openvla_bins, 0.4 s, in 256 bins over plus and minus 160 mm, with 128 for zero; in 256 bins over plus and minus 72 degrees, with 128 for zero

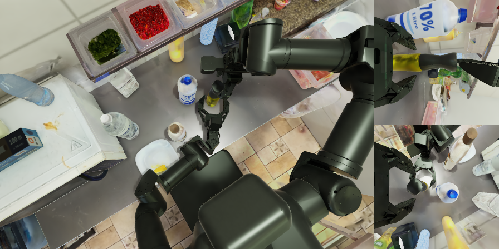R 133 -160 827, -18 18 97, -6 -98 17, 79. L 132 -149 957, 9 -94 33, 100 9 -1, 86. Camera 1006, 0 -16 -99

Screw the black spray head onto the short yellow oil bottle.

129 120 80 128 128 128 214 123 173 112 128 128 128 230
